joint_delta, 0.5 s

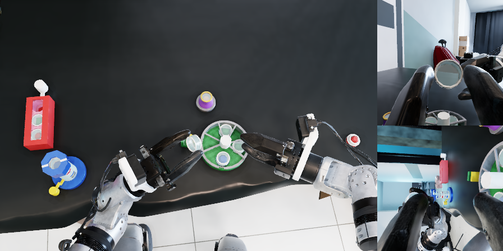R joints -31 -50 30 34 98 61 41, 293 -99 110, 35 92 -17, 1 -19 -98, 43. L joints -7 9 -23 29 -31 -47 -46, 266 7 150, 54 -75 37, -82 -58 2, 27. Camera 91 -8 723, 35 3 -94, 9 -100 0

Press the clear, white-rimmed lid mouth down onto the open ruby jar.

R459716542717379547853501 L500500500500500500500473
